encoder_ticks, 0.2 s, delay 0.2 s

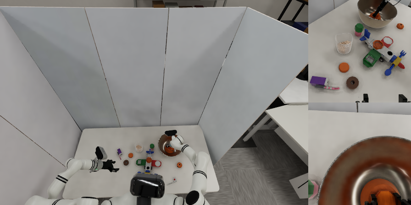R joints 54 94 -130 -50 -121 -55 -153, 491 -216 61, 33 4 -94, 12 -99 0, 36. L joints -7 -65 100 106 84 66 -144, 292 215 194, 22 -53 -82, -84 -53 13, 59. Camera -84 -34 1295, 66 -4 -75, -4 -100 1
2664,3113,567,1474,672,1418,313,36,1968,1310,3191,3255,3009,2796,408,59

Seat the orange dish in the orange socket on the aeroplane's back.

2664,3102,568,1457,674,1405,320,19,1961,1301,3193,3232,2988,2804,401,19
